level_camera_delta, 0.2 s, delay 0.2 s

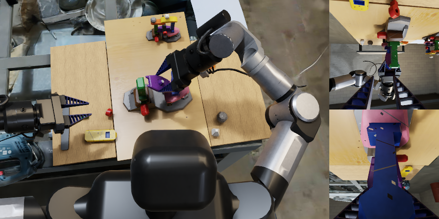R -4 909 414, -60 79 -10, 17 1 -99, 58. L -230 884 310, 85 46 26, -29 0 96, 36. Camera 1063, 1 94 33, 100 -1 0

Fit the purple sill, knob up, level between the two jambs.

R500508500502500486490 L500500500500500500501
